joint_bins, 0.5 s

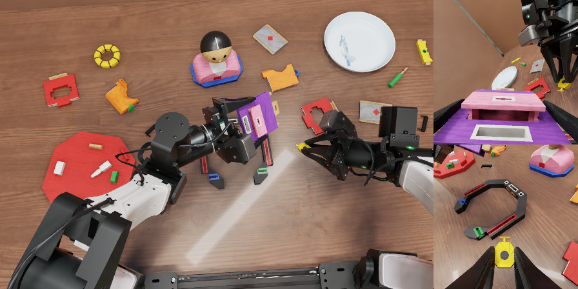R joints -8 81 32 -18 -56 -51, 273 -148 93, 36 76 -53, 84 -51 -16, 21. L joints -28 91 30 53 39 46, 309 -27 187, 38 -92 -9, -73 -24 -64, 80. Camera 30 52 850, 33 0 -94, -6 -100 -2

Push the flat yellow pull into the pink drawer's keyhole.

141 104 180 42 123 194 0 126 85 119 134 99 162 110
